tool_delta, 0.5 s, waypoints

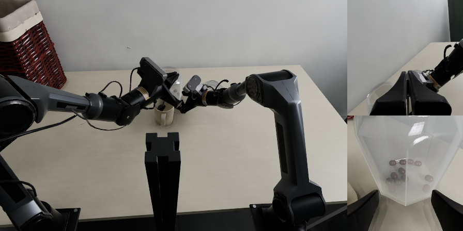R 36 624 645, -73 48 49, 55 0 83, 79. L 9 409 522, 65 7 76, 72 27 -64, 3. Camera 651, 1 75 66, 100 -2 0

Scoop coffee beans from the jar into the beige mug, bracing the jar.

R500500500500500500501 L565390488521511446497
